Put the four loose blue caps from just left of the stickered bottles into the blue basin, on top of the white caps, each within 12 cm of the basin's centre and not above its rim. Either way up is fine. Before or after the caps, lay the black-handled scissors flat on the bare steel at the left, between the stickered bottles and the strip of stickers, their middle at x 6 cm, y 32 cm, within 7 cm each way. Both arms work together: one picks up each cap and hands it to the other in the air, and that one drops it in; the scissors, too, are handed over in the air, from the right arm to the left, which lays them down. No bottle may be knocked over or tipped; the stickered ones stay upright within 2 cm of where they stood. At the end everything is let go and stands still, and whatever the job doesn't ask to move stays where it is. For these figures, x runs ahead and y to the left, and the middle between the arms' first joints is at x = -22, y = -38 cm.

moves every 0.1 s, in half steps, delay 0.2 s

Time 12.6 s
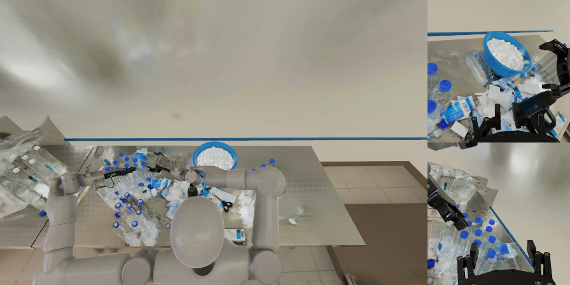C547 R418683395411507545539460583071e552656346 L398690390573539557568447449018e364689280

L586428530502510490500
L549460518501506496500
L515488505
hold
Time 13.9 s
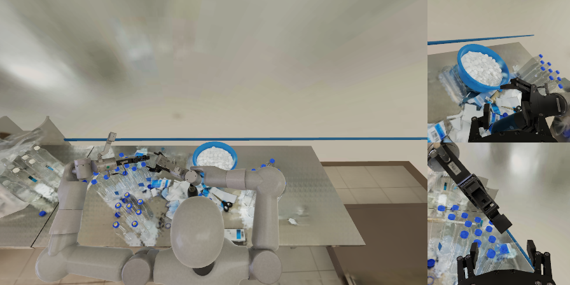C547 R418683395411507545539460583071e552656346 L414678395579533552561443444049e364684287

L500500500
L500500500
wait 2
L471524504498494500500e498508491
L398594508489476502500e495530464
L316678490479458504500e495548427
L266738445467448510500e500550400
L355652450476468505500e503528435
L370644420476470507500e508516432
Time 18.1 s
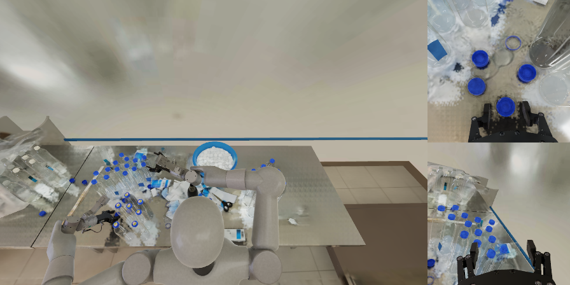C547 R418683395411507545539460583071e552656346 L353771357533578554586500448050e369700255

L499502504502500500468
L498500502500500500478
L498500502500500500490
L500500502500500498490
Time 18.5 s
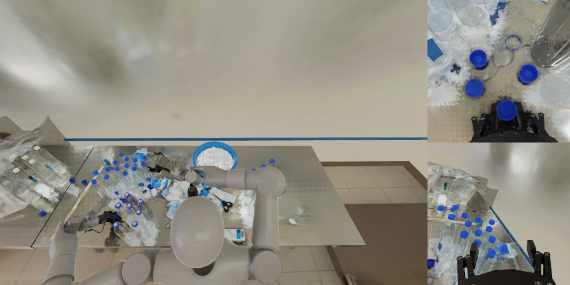C547 R418683395411507545539460583071e552656346 L354774358533578554586500448028e368700256

L500500502500500498490
L498456510501496496490
L499414516500492490490
L503396533504488482490
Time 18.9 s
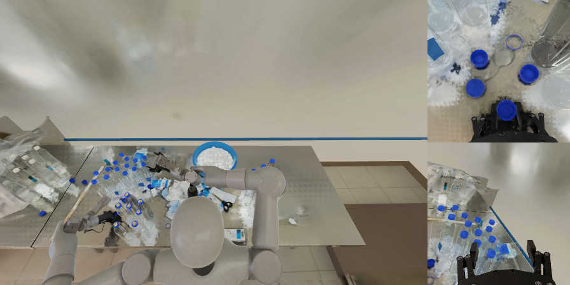C547 R418683395411507545539460583071e552656346 L354771358533577554586498449028e368700256

L510398543505484477490
L521400545505488477490
L528400545505492477490
L538404543505494477490
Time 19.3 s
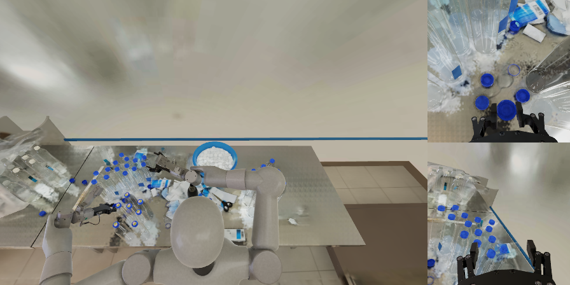C547 R418683395411507545539460583071e552656346 L355753364539572558589487457028e368700257

L542406541504496478490
L551408539506500479490
L557410538506502481490
L560414537504504482490
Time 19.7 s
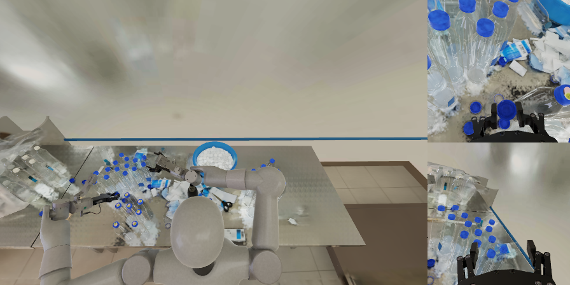C547 R418683395411507545539460583071e552656346 L363734373548563562588473460028e366699262

L564414538504504482490
L564416536504506482490
L567418532505508485490
L569420533505506485490
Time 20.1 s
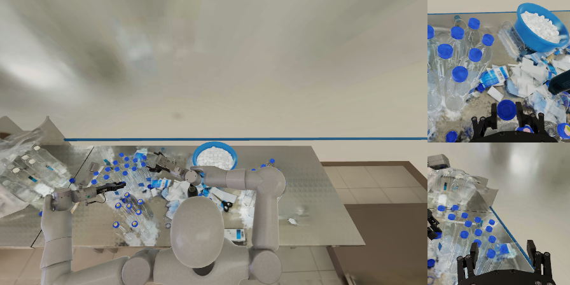C547 R418683395411507545539460583071e552656346 L376716380557554562582461458028e365697267

L571422531503508484490
L572424529501510486490
L571426531503510486490
L574426530502510488490
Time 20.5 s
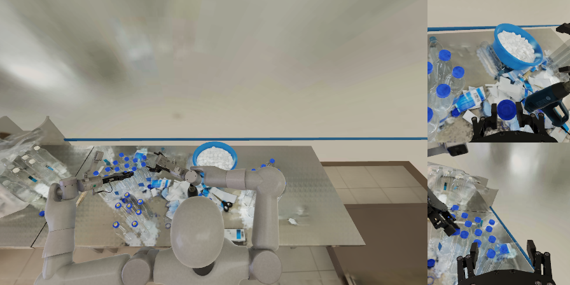C547 R418683395411507545539460583071e552656346 L391700386567545560574453453028e364693274

L574428530500510488490
L576428528501512486490
L574430528500512488490
L543460517501506494490
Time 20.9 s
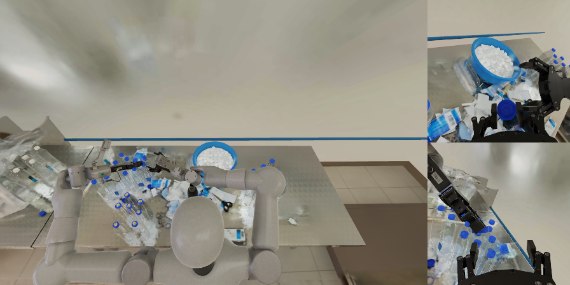C547 R418683395411507545539460583071e552656346 L408682393576535554564445446028e364687284

L511488506
hold
hold
hold
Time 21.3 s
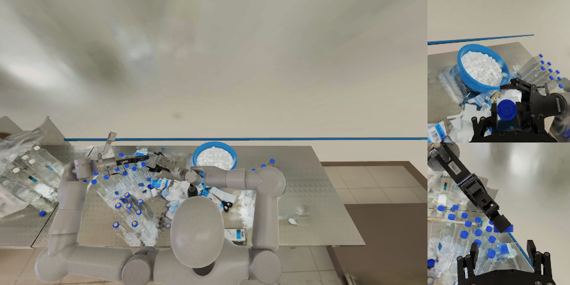C547 R418683395411507545539460583071e551656346 L414677395579533552561444444028e365683288

R489490502494506491480
R479480504486514481480
R472466498486514477487
R474470499488512477500
R484478499495508487466
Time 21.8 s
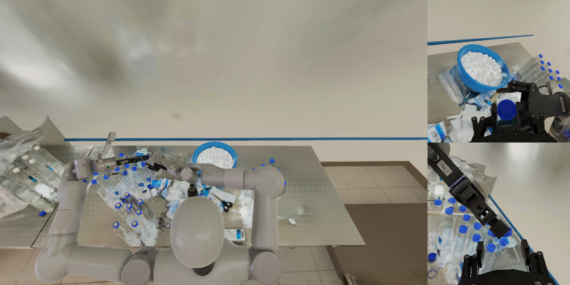C547 R416682396416519550541463583053e548652344 L414677395579533552561444444028e365683288

R491486496501502496466
R498498498500500500477e501506504
R500500500500500500491e503508507
R500500500500500500491
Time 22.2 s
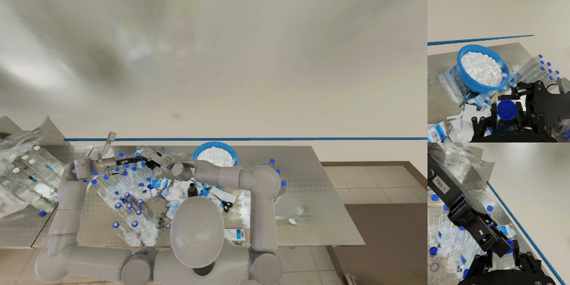C547 R413679396420528553542463583028e543648341 L414677395579533552561444444028e365683288

R500498500500500500491
hold
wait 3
L500500500500500500523
L500500500500500500523
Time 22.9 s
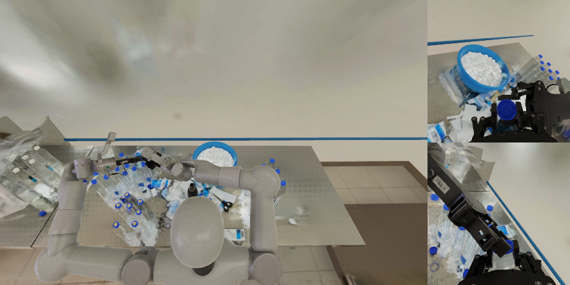C547 R413679396420528553542463583028e543649341 L414677395579533552561443444028e365683288

L500500500500500500517
hold
hold
hold
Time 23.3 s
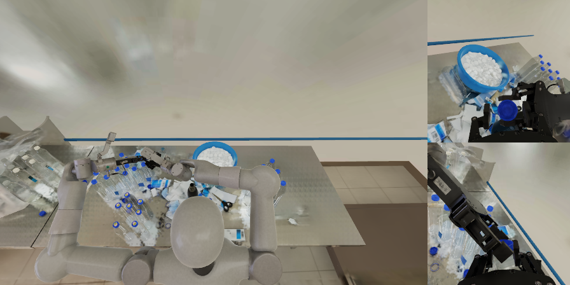C547 R413679396420528553542463583028e544649342 L414677395579533552561443444050e365683288

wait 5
R515512528495506503490e505510507
R554548603483522511490e516532522
R615604693470542518490e529564539
R683668750461558521490e541592549
R627622657475538511490e528564530
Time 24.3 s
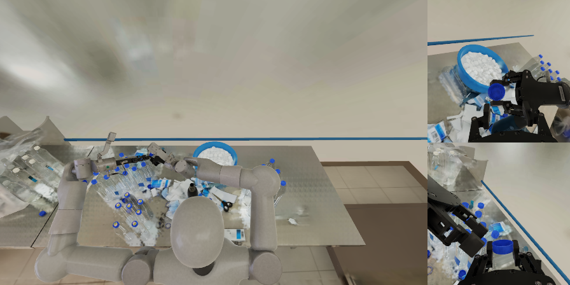C547 R423688416426528561556475579028e546655345 L414677395579533552561443444050e365683288

R660654645478544510490e529572526
R728704670475560513490e537594528
R684670620479544504490e531572519
R667654573484536501490e526566512
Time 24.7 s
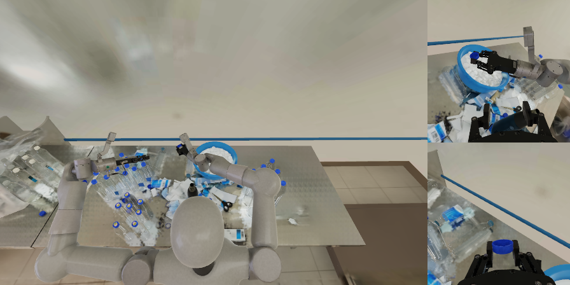C547 R462721454450534579583496555028e552669351 L414677395579533552561443444050e365683288

R682650568487540501490e527566508
R669644549488534498490e525558505
R567562514494514499490e510526502
R510512502
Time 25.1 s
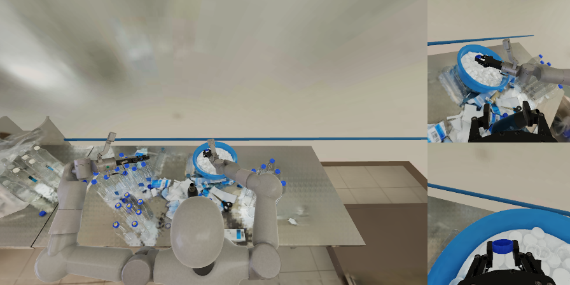C547 R492746466468541585594500535028e558681354 L414677395579533552561443444050e365683288

hold
hold
hold
L492510500500498502500e500502498
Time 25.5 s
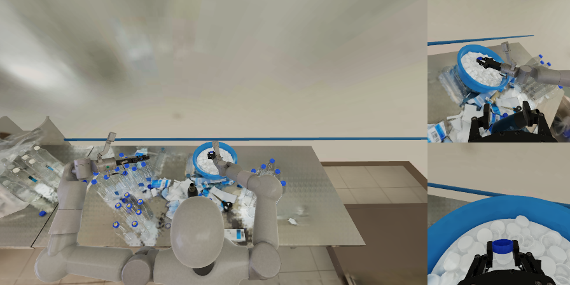C547 R497751467472543586595500531028e559684354 L414677395579533552561443444050e365683288

L469534502496490509500e499508487
L438564503494482517500e495518474
L409592497493476523500e496526462
L386618491490472529500e496536450
L370634479489468532500e499544445
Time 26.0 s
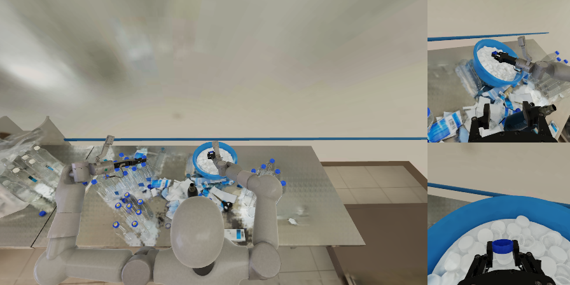C547 R497751467471543586595500532028e559684354 L404687396570542558571448452050e364686284

L364648468487466534500e502552441
L365656454483468533500e508560442
L376650446483472531500e513566448
L392644441486474530500e517566448
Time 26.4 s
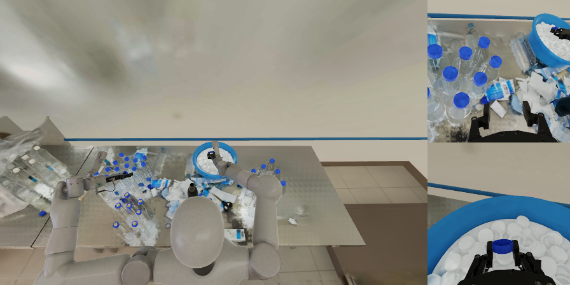C547 R496751467471543586595500532028e559684354 L372721390537565566593469479050e365697272

L413636439486478528500e522566453
L433624441485482525500e524562462
L453604449487488522500e523556470
L469582461490492516500e521546478
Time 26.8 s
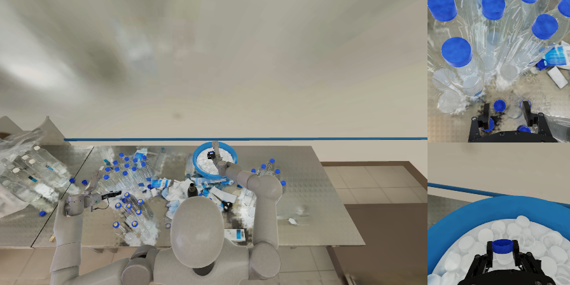C547 R496751467471543586595500532028e559684354 L351750377509578562599490498050e368709263

L483560474494494511500e517536485
L493532486496496507500e510522492
L501510496e505508497
hold
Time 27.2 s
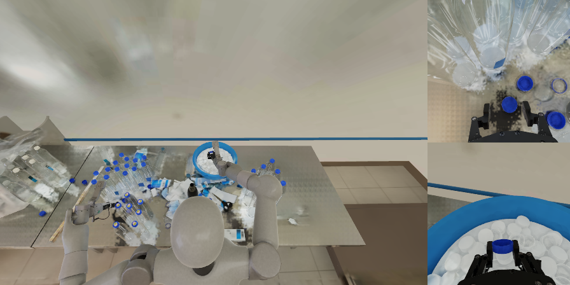C547 R496751467471543586595500532028e559684354 L346763371499582557600499503050e371716259

hold
hold
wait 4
R500500500500500500524 L502512502500500500496
R500500500500500500524 L505524505
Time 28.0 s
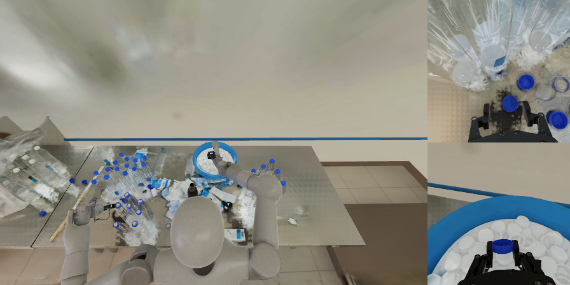C547 R496751467471543586595500532028e559684354 L346764370498582557600500503050e372718259

R500500500500500500518 L505528505
R500500500500500500505e511512498 L503520505e496490497
Re513514499 L503520505e495486497
R506504499 L502528500
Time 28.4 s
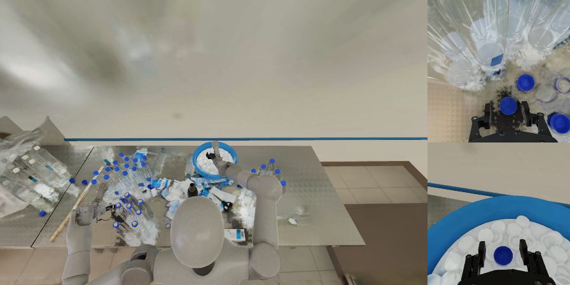C547 R495750467471542586595499532051e559684354 L347768372499582558600499504047e372718259

R504500501 L504530501
L504522503
L500510502500500500471
L498502502500500500471e496492499
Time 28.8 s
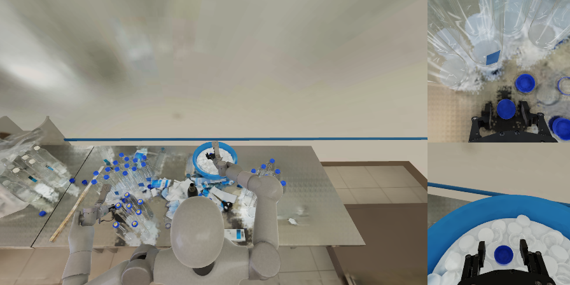C547 R496751467471543586595500532051e560686354 L348773372498582557600500503047e372717259

L498498502502500500481
L496500501500500500490
L496500501500500500490
L498498502500500500490
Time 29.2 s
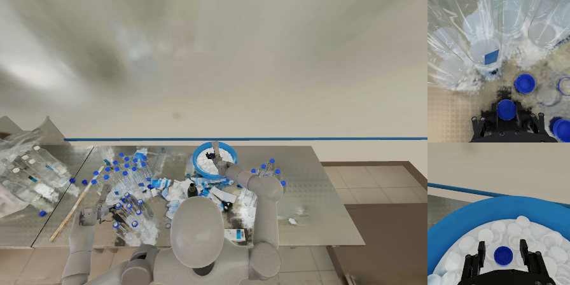C547 R496751467471543586595500532051e560685354 L348774372498582557600500503028e372717259

R474478476506490499500 L505460507503504495490
R447454450513482499500 L511422515504508491490
R433436439515478499500 L523406529507512485490
R433434439515478499500 L535408538508516479490
